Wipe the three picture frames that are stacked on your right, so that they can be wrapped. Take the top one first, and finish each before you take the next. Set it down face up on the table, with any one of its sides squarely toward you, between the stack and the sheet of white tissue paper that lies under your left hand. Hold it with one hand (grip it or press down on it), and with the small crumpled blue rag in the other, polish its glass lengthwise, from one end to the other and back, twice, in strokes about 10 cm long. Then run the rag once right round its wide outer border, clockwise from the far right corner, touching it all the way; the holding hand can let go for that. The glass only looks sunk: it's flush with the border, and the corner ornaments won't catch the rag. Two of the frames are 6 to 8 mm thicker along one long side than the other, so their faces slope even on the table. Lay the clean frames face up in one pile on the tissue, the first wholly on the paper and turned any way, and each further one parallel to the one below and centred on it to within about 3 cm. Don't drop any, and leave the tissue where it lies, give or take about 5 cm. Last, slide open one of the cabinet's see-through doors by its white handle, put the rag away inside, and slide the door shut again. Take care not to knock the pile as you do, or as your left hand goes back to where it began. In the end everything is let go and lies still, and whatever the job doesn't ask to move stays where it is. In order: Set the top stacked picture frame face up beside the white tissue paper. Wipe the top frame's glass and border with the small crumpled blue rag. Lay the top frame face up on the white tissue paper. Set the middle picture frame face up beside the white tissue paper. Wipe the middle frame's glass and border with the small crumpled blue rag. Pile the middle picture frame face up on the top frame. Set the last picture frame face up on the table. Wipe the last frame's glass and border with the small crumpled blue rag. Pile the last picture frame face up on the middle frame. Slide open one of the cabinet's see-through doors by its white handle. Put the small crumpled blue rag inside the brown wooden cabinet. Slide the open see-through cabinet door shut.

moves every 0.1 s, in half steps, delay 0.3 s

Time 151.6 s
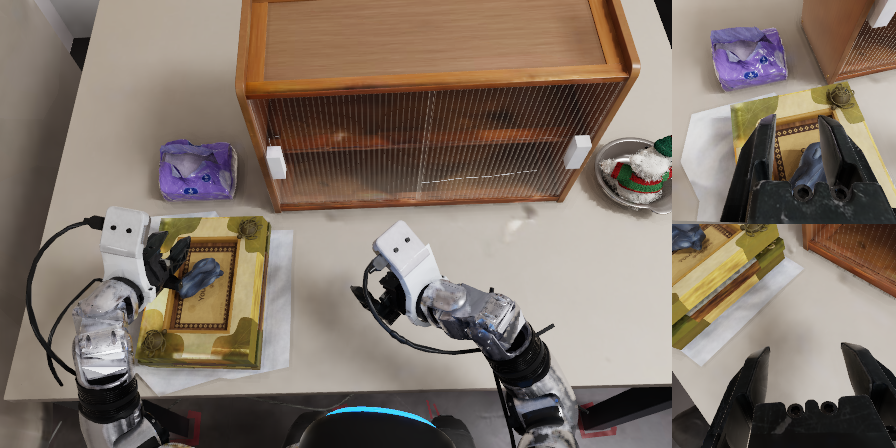C563 R500689319442560555570502571054e550680270 L436678331523549584597498475031e428677262

R569492502513522513500 L563496525525488498500
R569488507517522511500 L565492526528488498506
R578488508516524509500 L568488529530486502506
R576490509514524507500 L562490528527486501500
R578488508514524507500 L562488528527488504509
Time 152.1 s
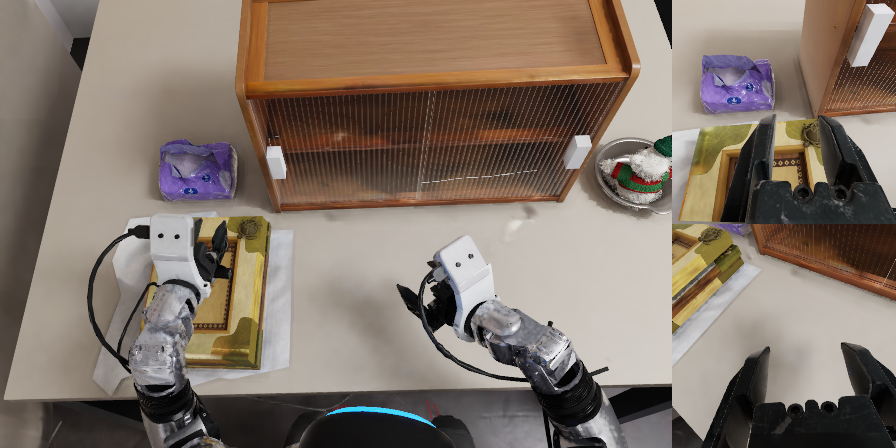C563 R515689318447551568580503560054e561681258 L447678336512533594599498488033e440688265

R584490507516526506500 L567492528526488502509
R581492506516524506500 L567494525523490502505
R581492506518526505500 L553496518516494502500
R588494506517528503500 L539496512508498502500
R584496504514526503500 L532496508
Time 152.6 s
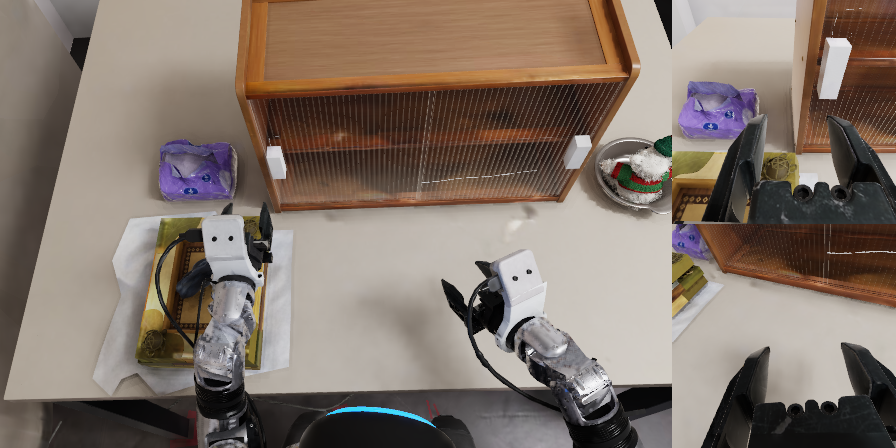C563 R531689319457542580589503546054e566682246 L459677342500515599600500500044e451694265

R587494504516524502500 L525494505
R590496502516526502500 L521494503
R585498501513526501500 L518492502
R587498500513526501500 L517492501504504499500
R591500499514526500500 L517492501
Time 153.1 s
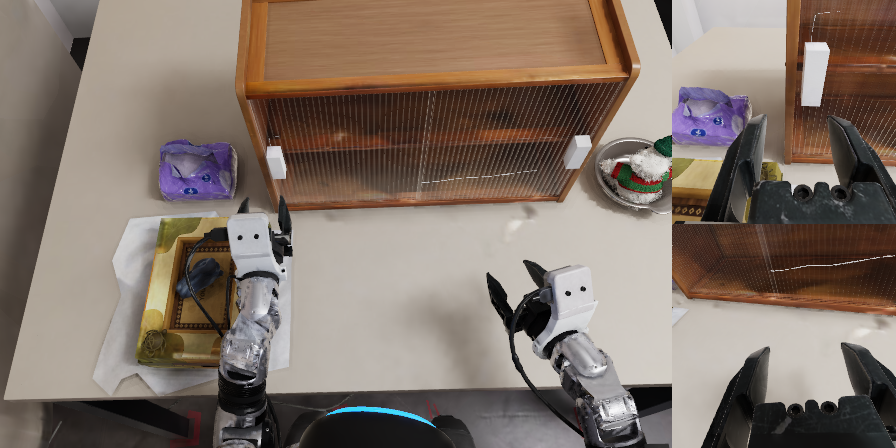C563 R548688319470531590595503530054e566682237 L462678344498513599600501502044e455695265

R587502497512526499500 L517494501
R586500495513526498500 L513498501
R590502495513526498500 L508496502
R585504494512524499500 L504496499
R588508492511526498517
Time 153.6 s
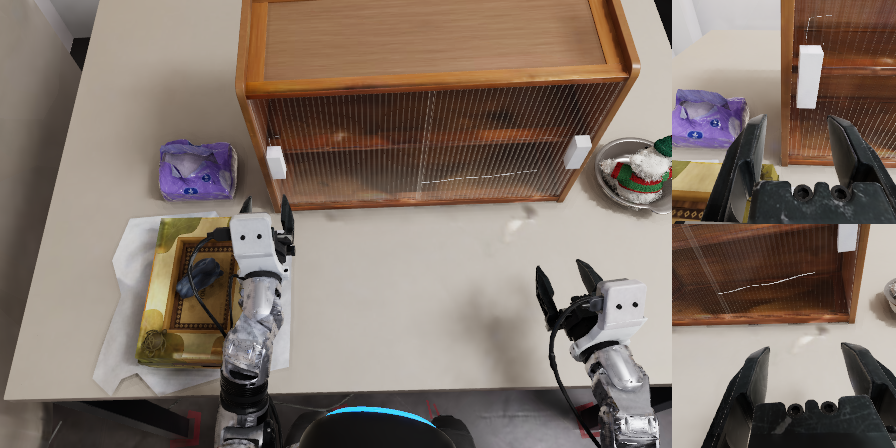C563 R564687320486521597599502514054e564683234 L463677344499512599600501501044e455695265

R589508493514528496517
R584510492512526497509
R568524491509522496512
R552536492507518496511
R542540491505516497506
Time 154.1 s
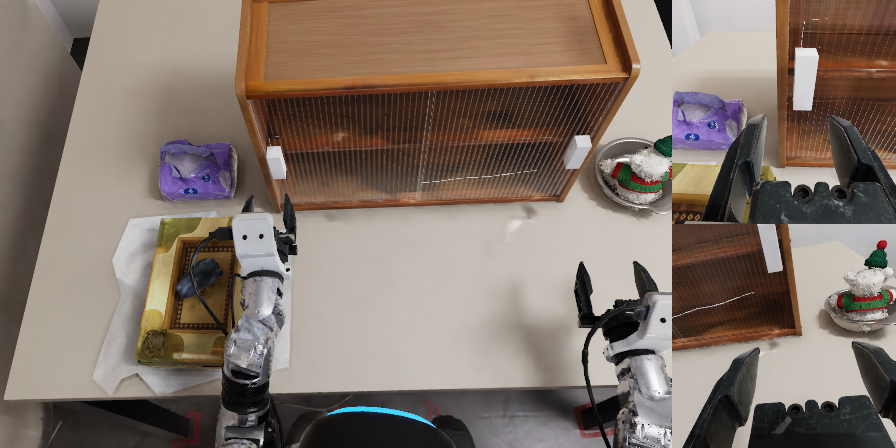C563 R581688320504510599600502496071e562685235 L464677344499511599600501501044e455695265

R535536491504512495500
R527528489502508496500
R518526491499506496500
R512524492
R507524493
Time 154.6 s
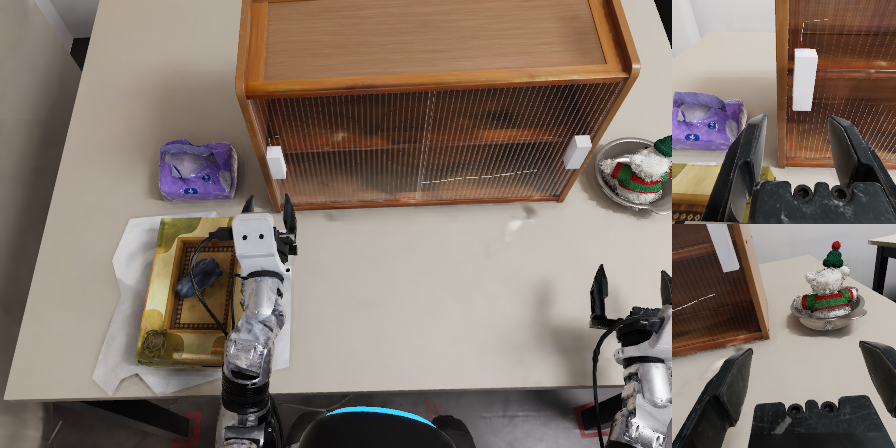C563 R589694320513504599599502487081e560687238 L464677344499511599600501501044e455695265

R507524493
R504524492
R504522492
R503518493
R503514493
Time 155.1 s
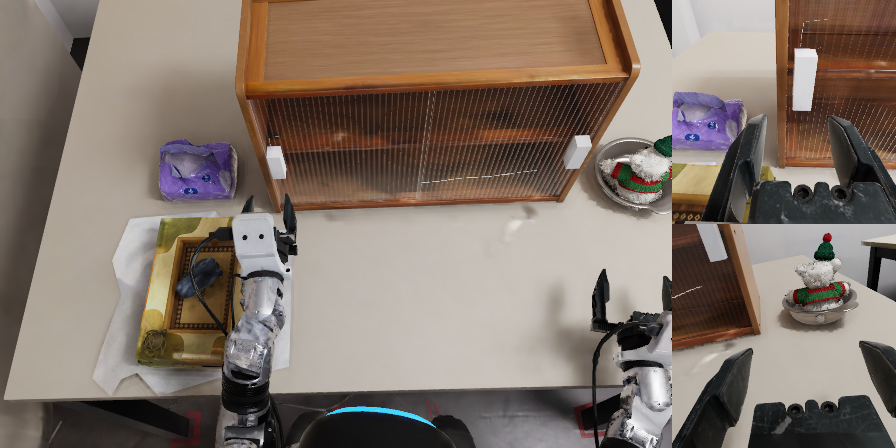C563 R590698319515504599599502485081e559688240 L464677344499511599600501501044e455695265

R501510494
R501508494
R501506494
R501506494
R501506494
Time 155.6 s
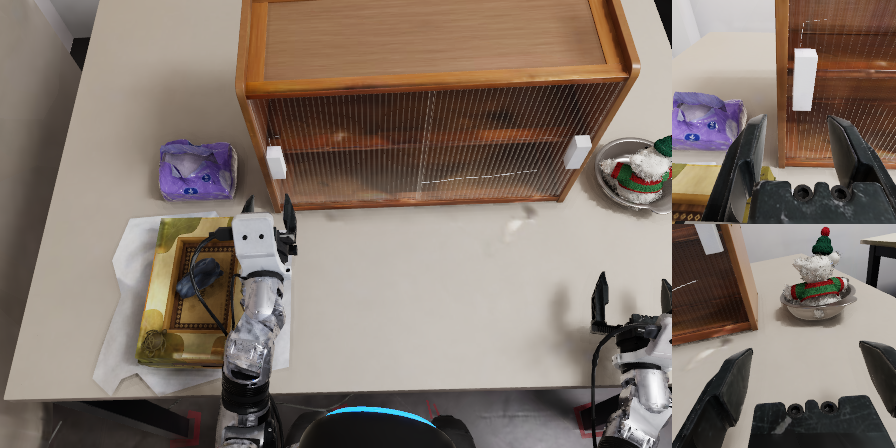C563 R591699319515504599599502485081e559688241 L464677344499511599600501501044e455695265

R502504496
hold
hold
hold
hold
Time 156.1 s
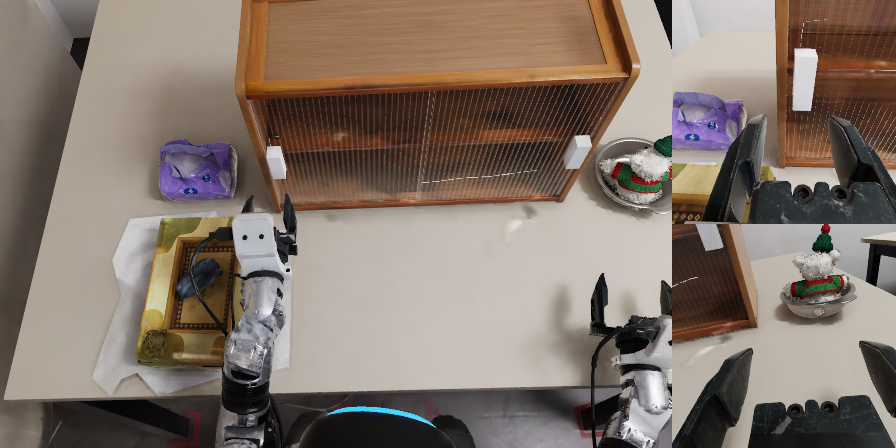C563 R591700319515505599599501485081e559688241 L464677344499511599600501501044e455695265

L504502509
L508502519
L510504537
L508502545
L505504547
L501502545
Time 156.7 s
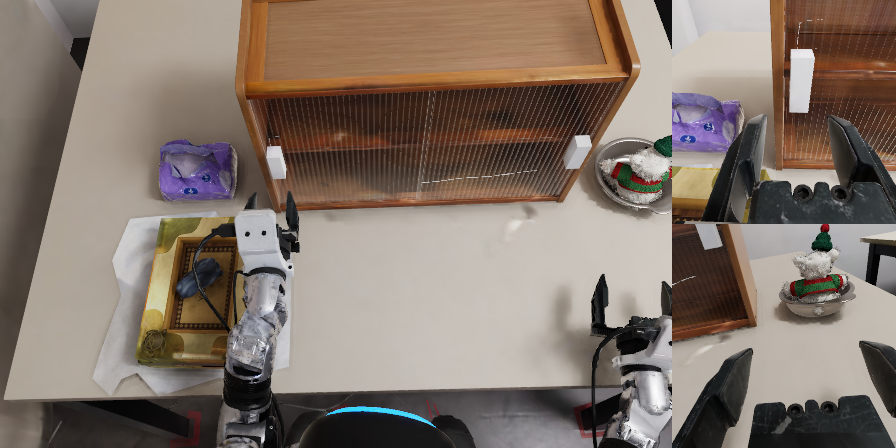C563 R591700319515505599599501485081e559688241 L465677347500511599600501500044e456694267

L499502534
L498500523
L496498512501500502472
L497494507503500501472
L498494504503500501484
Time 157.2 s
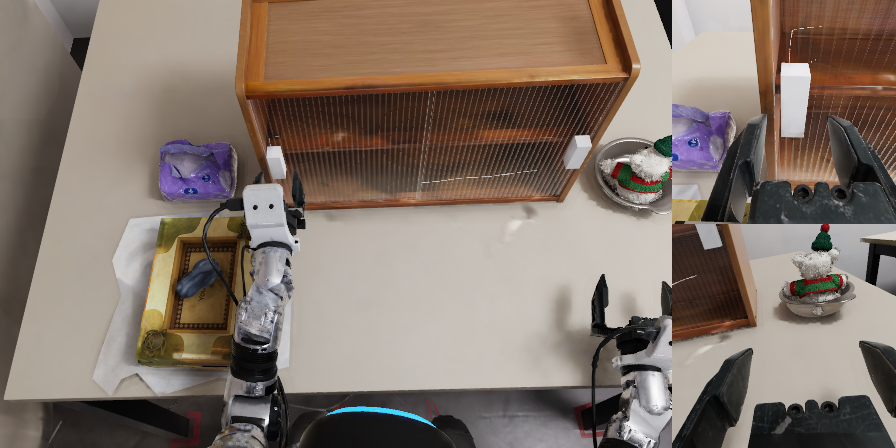C563 R591700319515505599599501485081e559688241 L466678355500512599600500500044e457692273

L499492503
L499492503
L499494503
L514492503503504501500
L528492503502506503500
L553492503503512505500
L572492503502518506500
L583492502503520508500
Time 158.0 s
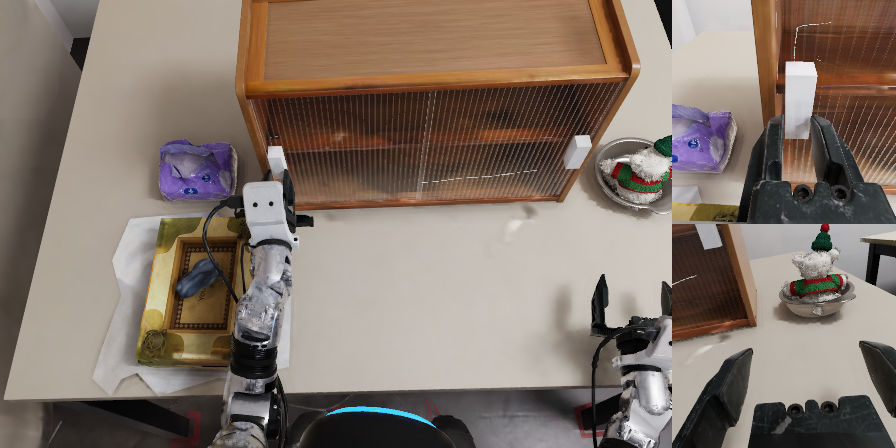C563 R591700319515505599599501485081e559688241 L467678355500512599600501500019e458691273

L585492501503520508507
L587492500503522508500
L585492501503522508500
L583494502504520507500
L580492502504520507500
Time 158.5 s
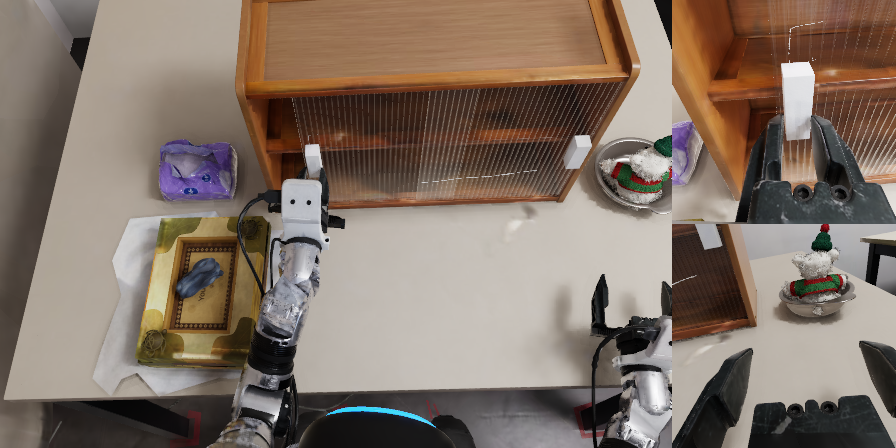C563 R591700319515505599599501485081e559688241 L482678356512512599599507487020e462690275

L565492500503514505500
L553494501502508503500
L534492501
L523492502
L510492501
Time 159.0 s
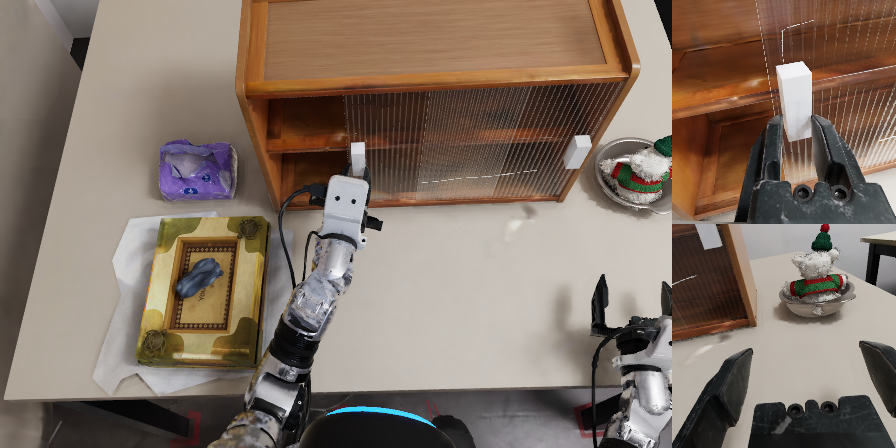C563 R591700319515505599599501485081e559688241 L497678356522512597597511477020e466689278

L507492500
L506492501503502501514
L506492501503502501513
L504492502502500499508
L501496502
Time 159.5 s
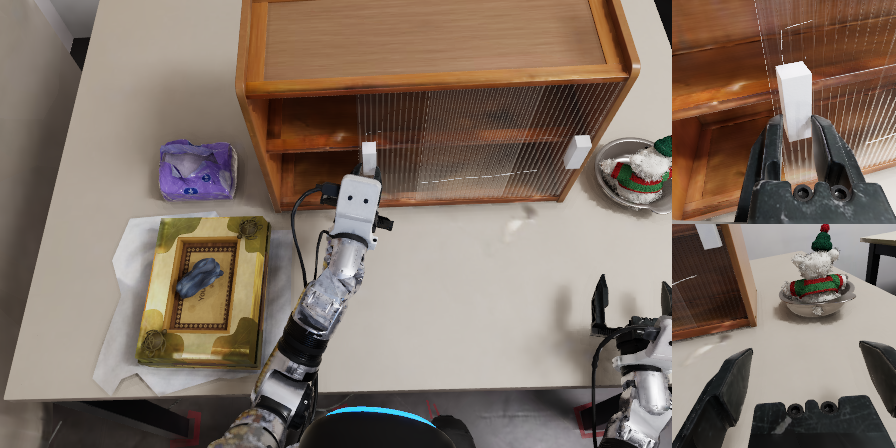C563 R591700319515505599599501485081e559688241 L499678356523512597596511476025e467688278

hold
hold
L494498492
L493496483
L491492465
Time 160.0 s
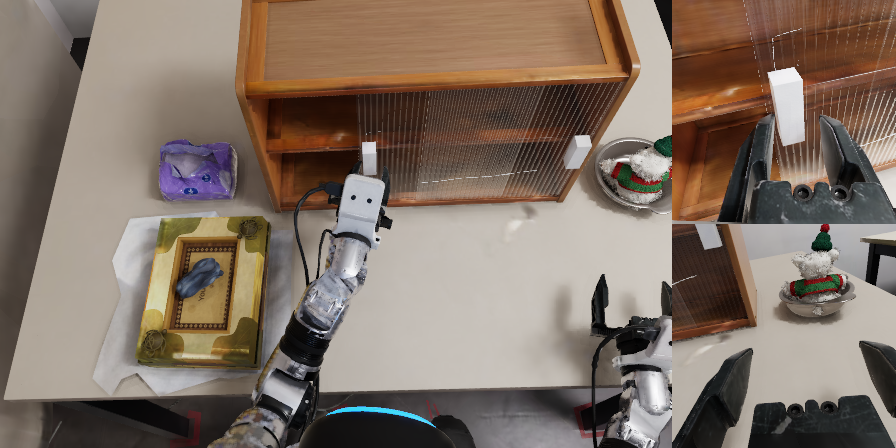C563 R591700319515505599599501485081e559688241 L500677356524511597596511475033e468688278

L491492458
L494494466
L497492471
L497492473
L497492473
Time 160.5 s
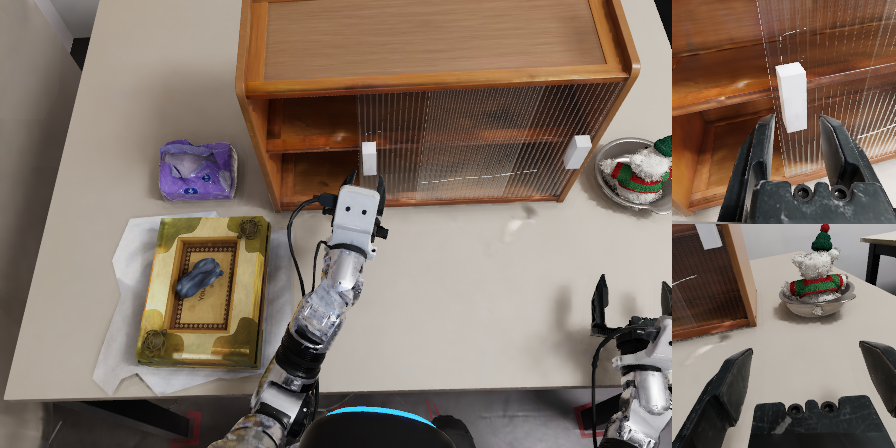C563 R591700319515505599599501485081e559688241 L498676350523511597597511476033e467690275

L499496477
L499500481
L498496479
L498492475
L499496481
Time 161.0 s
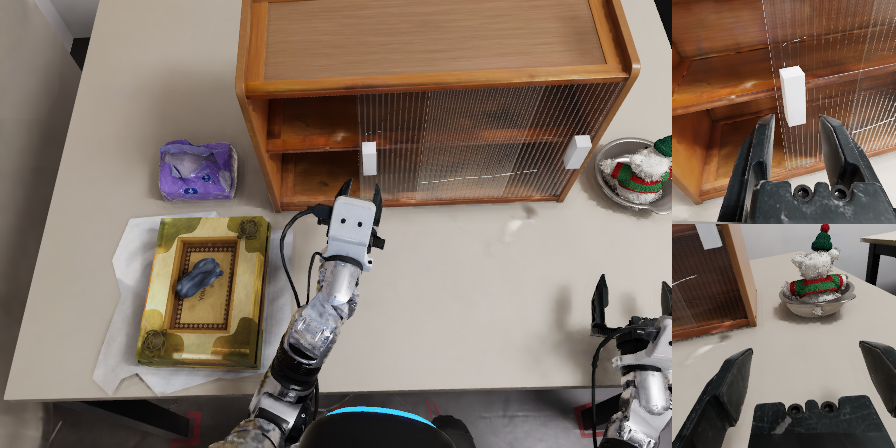C563 R591700319515505599599501485081e559688241 L497673346522510597597511477033e466691274

L499504488
L501508494
L502508496
L502508496
L502508496
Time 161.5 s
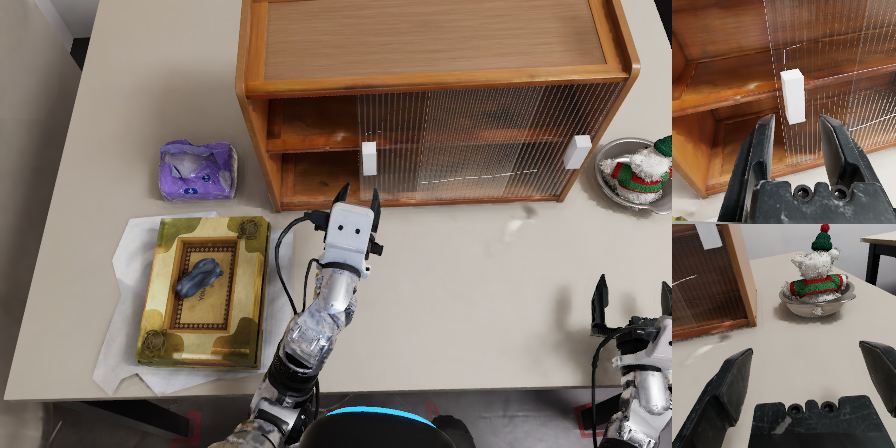C563 R591700319515505599599501485081e559688241 L496671343522510597597512476033e466692273

L502506496
L502504499
hold
hold
L483502492498506501508
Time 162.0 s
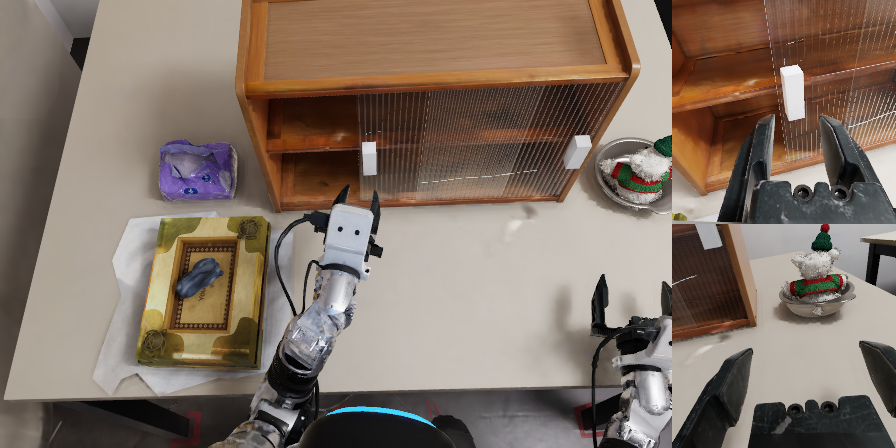C563 R591700319515505599599501485081e559688241 L496672343523511597596511476033e465692273

L465502487496510501508
L442498478490514499519
L432496473487516499515
L435498474489514498508
L433498475489514498500
L429498473487516499500
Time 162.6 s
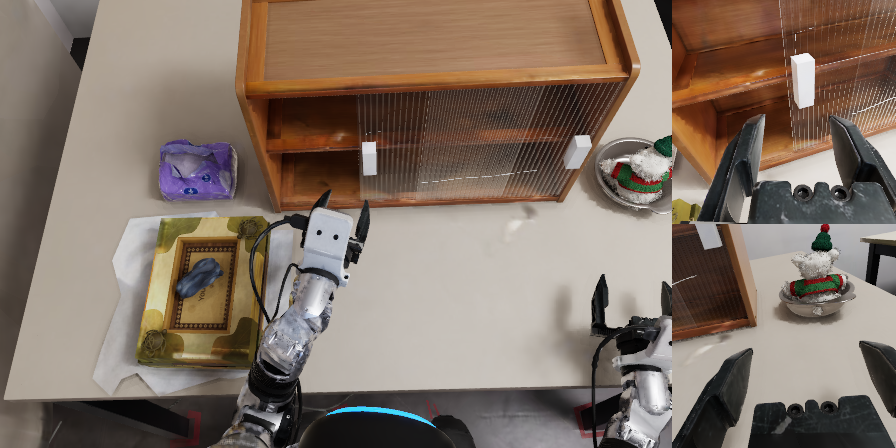C563 R591700319515505599599501485081e559688241 L488673339530516594594511468054e458692272

L431496476488514501500
L433496475487514499500
L427498474487514499500
L430498477489512498500e424468462
L428496478489514498500e426462453
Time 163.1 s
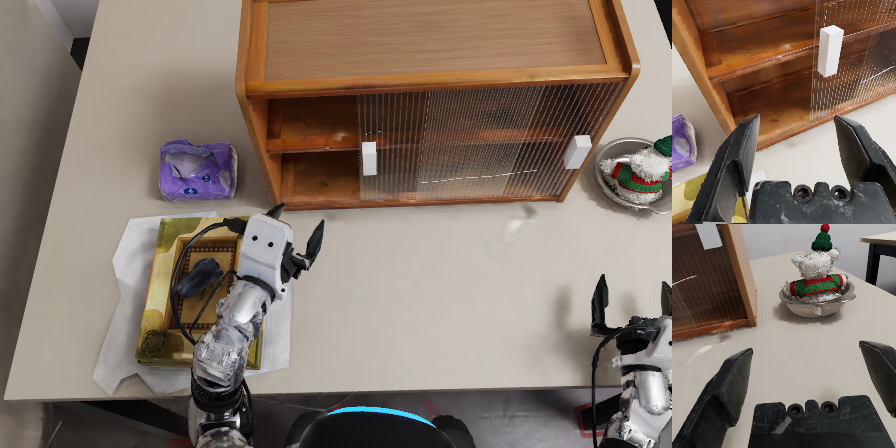C563 R591700319515505599599501485081e559688241 L474673333541525588589509456054e444689269

L428490476491516497500
L431488479493512497500
L429486480494512499500
L422484477493514500500
L423486482494510502500
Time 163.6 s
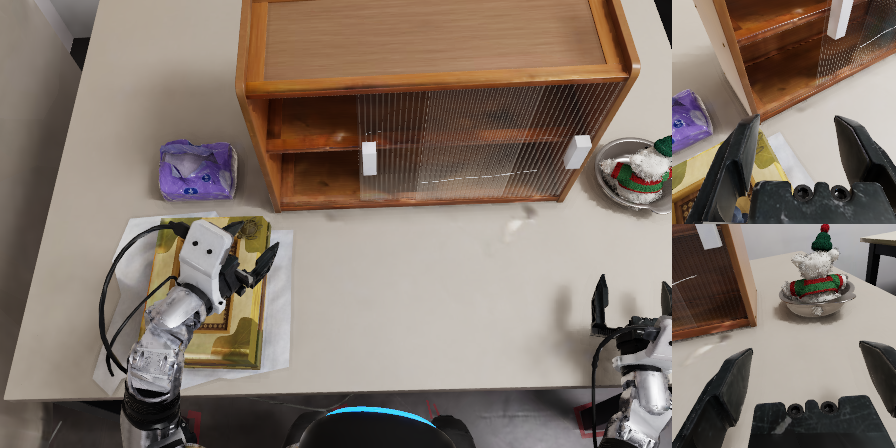C563 R591700319515505599599501485081e559688241 L459675327551536578583505444054e430681260

L420486481497510502505
L416488479496510505505
L420490481496510505500
L432502485497508507506
L445512489499508506506
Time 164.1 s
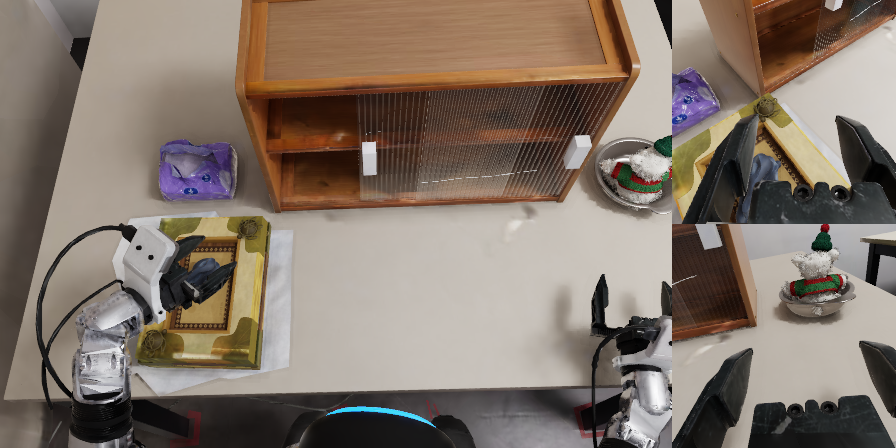C563 R591700319515505599599501485081e559688241 L445675321560543568575500434059e423673253

L452518489497506507500
L460516491497506507500
L468512492497504507500
L476510497
L482508498501502504500
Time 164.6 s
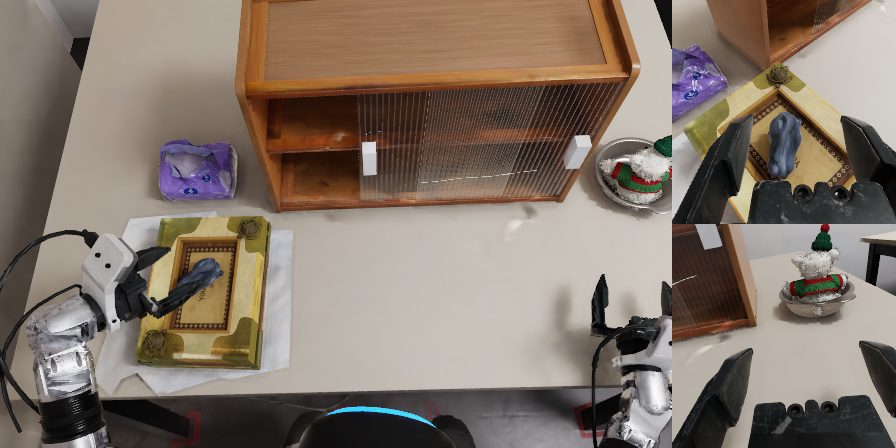C563 R591700319515505599599501485081e559688241 L435679318564547561569499428064e421669251

L486508500e495484496
L487508499499502503500e495482496
L488506501
L488504503501500502500
L489498502
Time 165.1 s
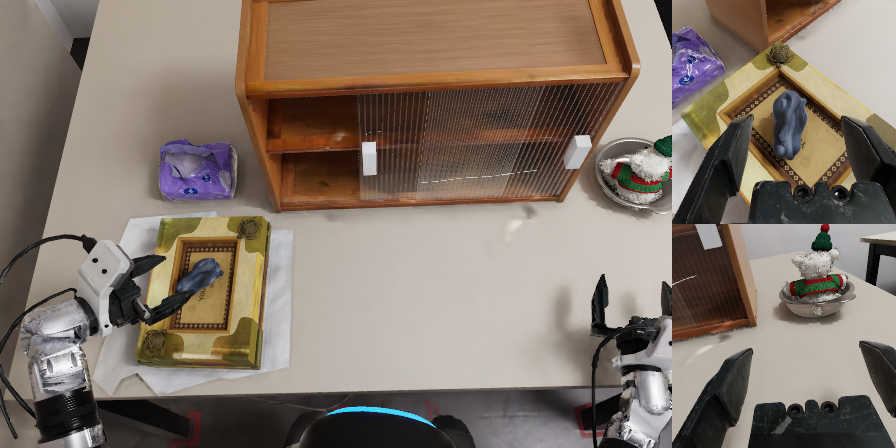C563 R591700319515505599599501485081e559688241 L433683317564551557567499426064e421669251

L490496499
L488490501
L489490502
L489490502
L489490502
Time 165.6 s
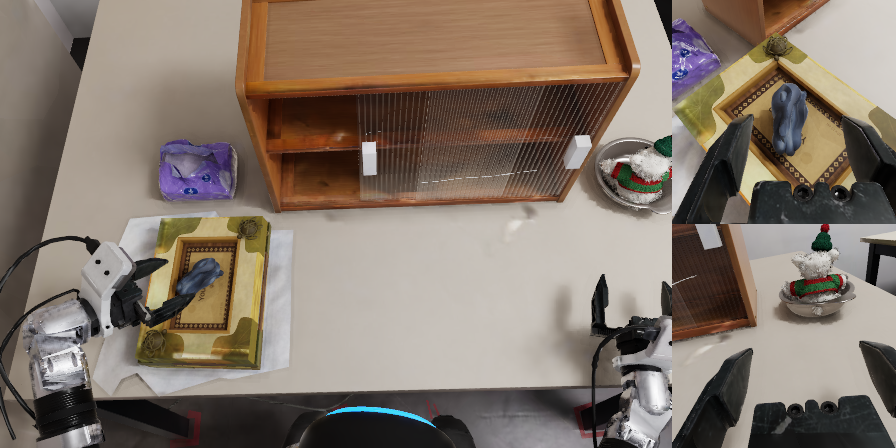C563 R591700319515505599599501485081e559688241 L432685317565551556566498425064e420668251

L491490501
L493494500
L496496501
hold
hold
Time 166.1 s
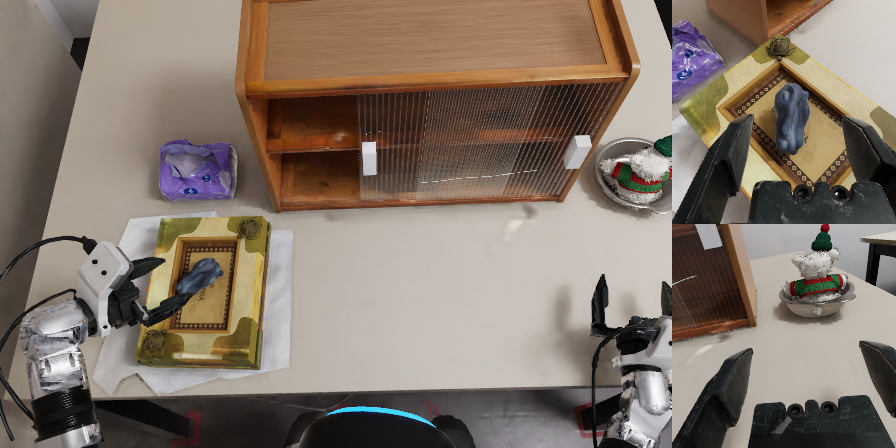C563 R591700319515505599599501485081e559688241 L431684317564551557567499426064e420668251

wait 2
L506510506500506500500
L511522509500510500500
L517542515500512500500
L521560513497510499500
L519560511497508499500
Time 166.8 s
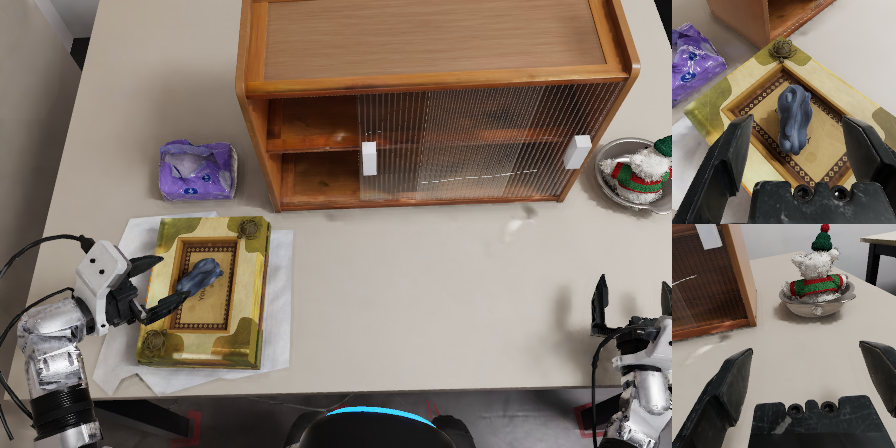C563 R591700319515505599599501485081e559688241 L432684318565550556565501424064e421668252

L516556506
L509540503e502504503
L508526502e498496501
L508512502499502498460
L507506500499500498460
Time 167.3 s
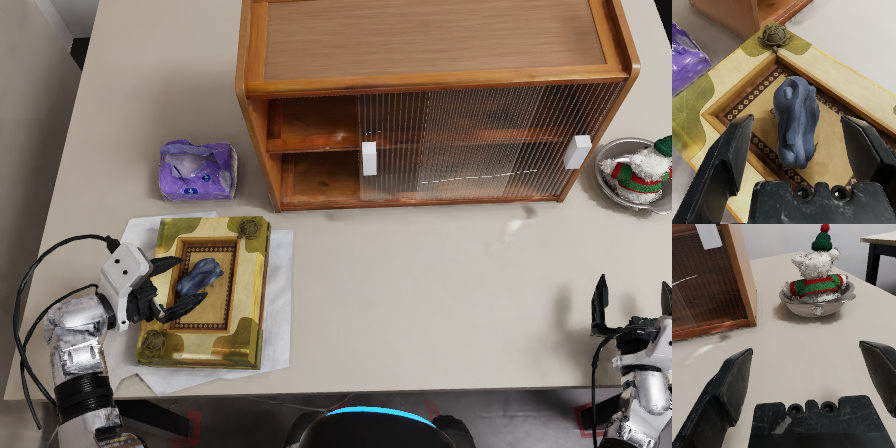C563 R591700319515505599599501485081e559688241 L435695321568551553561500421064e423672256

L504502499499500498460
L506500501499500498467
L506500501499500498468
L506500501501502497468
L506500501
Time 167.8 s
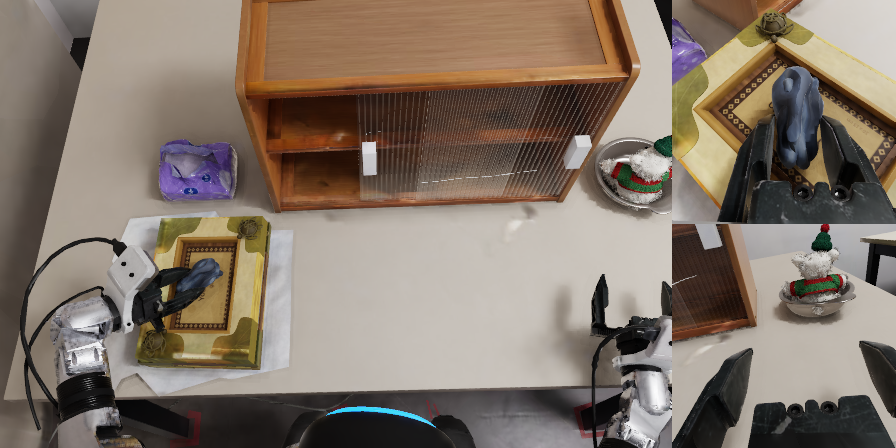C563 R591700319515505599599501485081e559688241 L435696321567552553561500421032e422671256

L503490501
L502482499
L502464499
L500448500
L500450500
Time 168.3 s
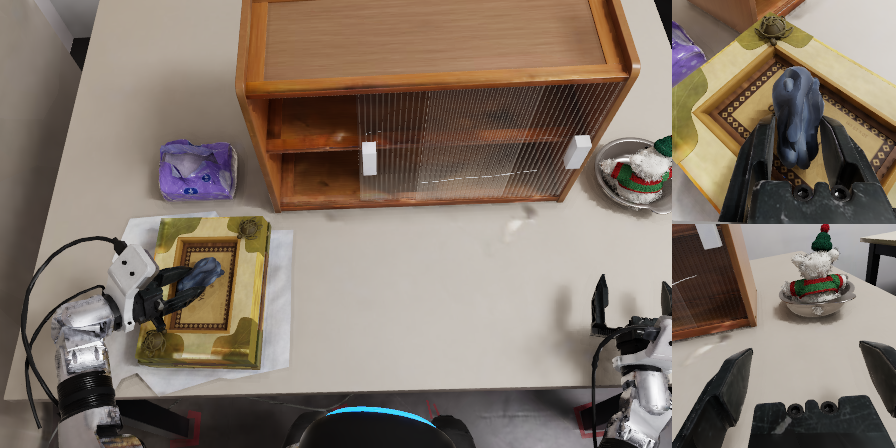C563 R591700319515505599599501485081e559688241 L435696321568551552561499421032e422670256

L501460502
L500476500
L500488500
L500494500
L498496501
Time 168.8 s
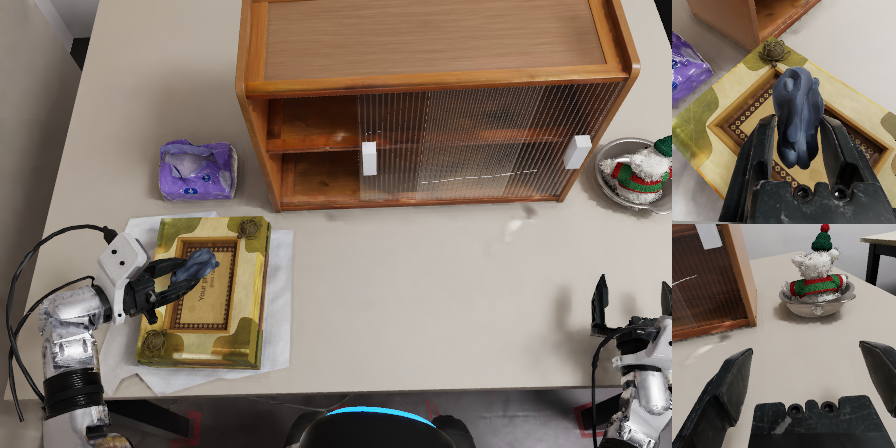C563 R591700319515505599599501485081e559688241 L435687321568551552561499421032e421667256

L498496501
L498496501
L498496501
hold
hold
hold
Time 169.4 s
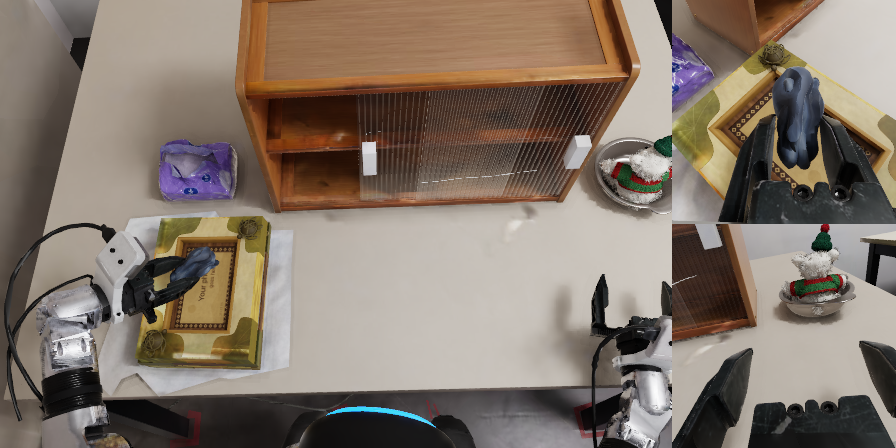C563 R591700319515505599599501485081e559688241 L435687321568551552561500421032e420667255

L514492507502492499490
L528486513502486496490
L552476523507480493490
L564470532509474489490
L554476524508478490490
L552476523509476492490
L557472532512470492490
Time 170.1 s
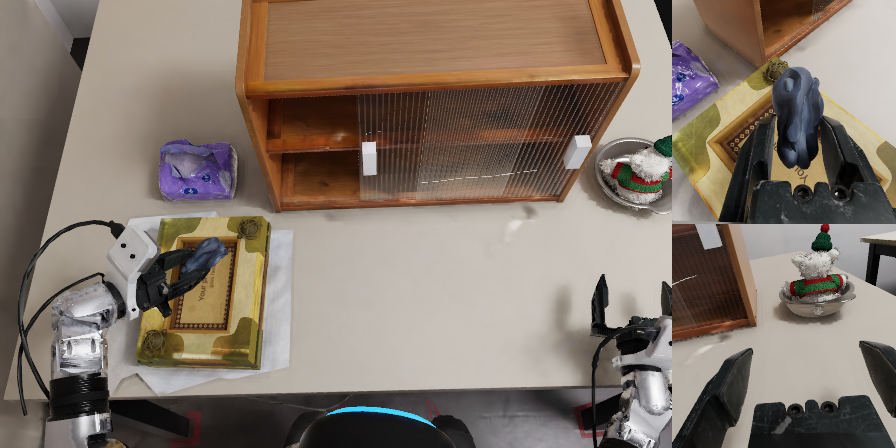C563 R591700319515505599599501485081e559688241 L443683325563547562570500428032e421668254

L550478524509478492490
L550482524509476492490
L554482531512468492490
L547488519507478496490
L542492520506478498490
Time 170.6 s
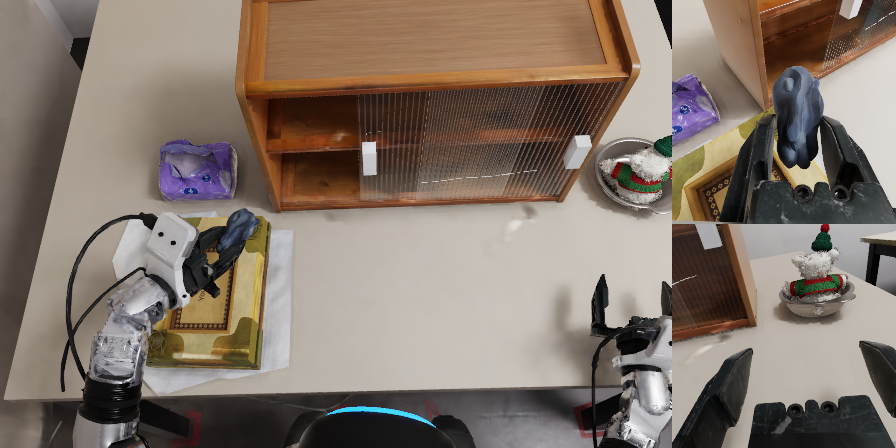C563 R591700319515505599599501485081e559688241 L453677331552537577582500443032e425675258

L546490529509470496490
L560482537514466493490
L555486535514464496490
L549488537514464500490
L546488539516462502490
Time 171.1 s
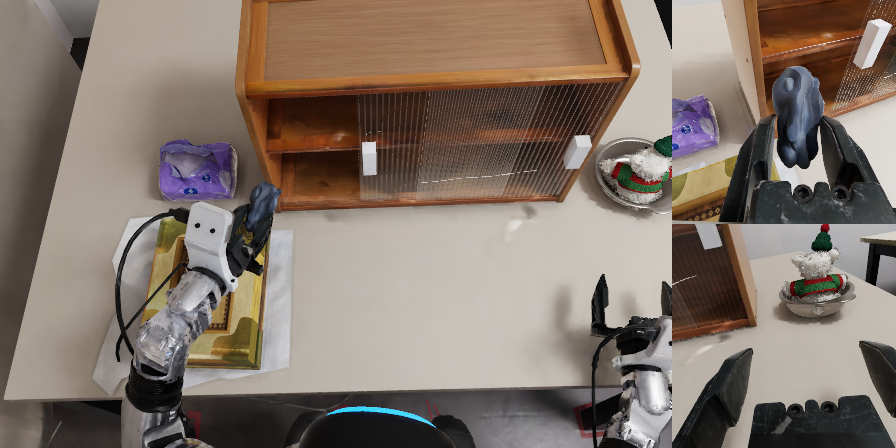C563 R591700319515505599599501485081e559688241 L464672338535525590593499464032e434682266

L547484548517464503490
L548482557518466502490
L543486568512478504490
L539490573508488504490
L526494553503496505490
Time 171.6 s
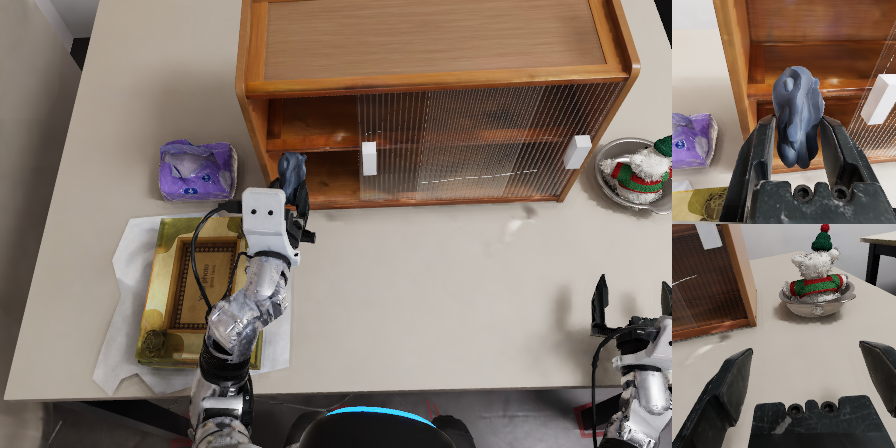C563 R591700319515505599599501485081e559688241 L474668348509514599600499491032e450686277

L523498549
L519496554
L519494564
L518500563
L518504553
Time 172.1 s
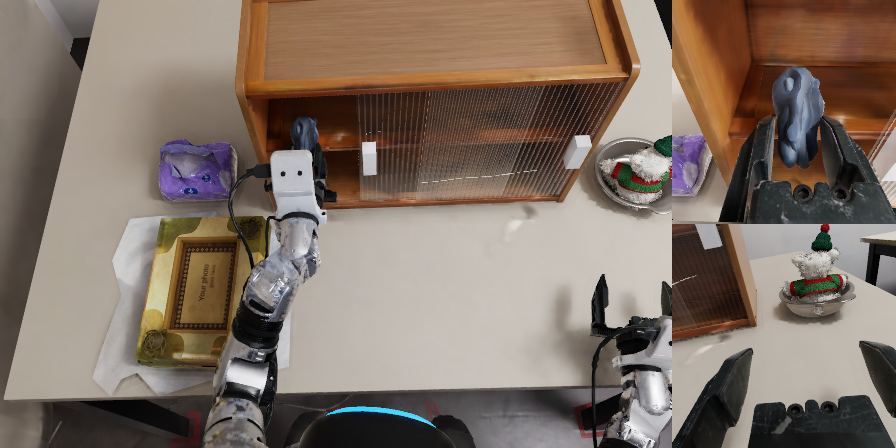C563 R591700319515505599599501485081e559688241 L477668362502513599600500498032e457682284

L520504544504504502490
L519504525505504504490
L521504510505504504490
L523502502503504505518
L523500499502504506518
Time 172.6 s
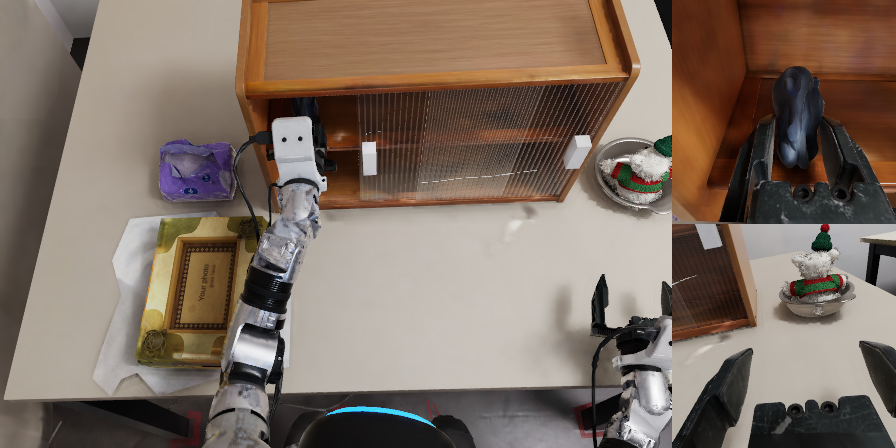C563 R591700319515505599599501485081e559688241 L476670373502513599600499498032e460676289

L523498499502506506514
L523492499503506505500
L523490499503506505500
L522490497505504504500
L518488498505504504500
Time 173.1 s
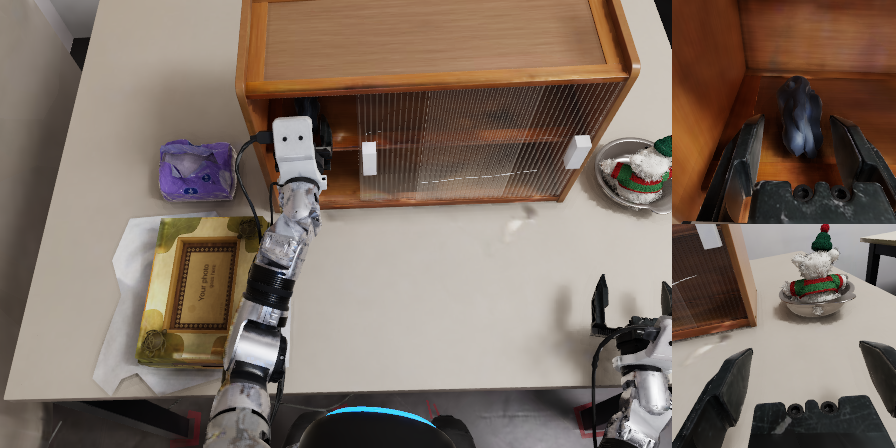C563 R591700319515505599599501485081e559688241 L476672374502513599600499498048e460676289

L512486485
L508486473
L503490450
L503490436
L503486426
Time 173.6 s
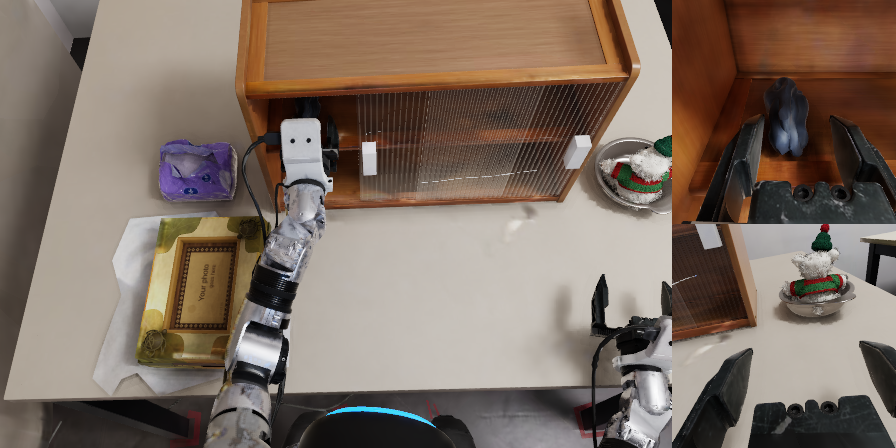C563 R591700319515505599599501485081e559688241 L479670372503511599600502496048e460678288

L502484424
L505490422501508502494
L513496422500516507494
L533506430499524510493
L543514442501526512495
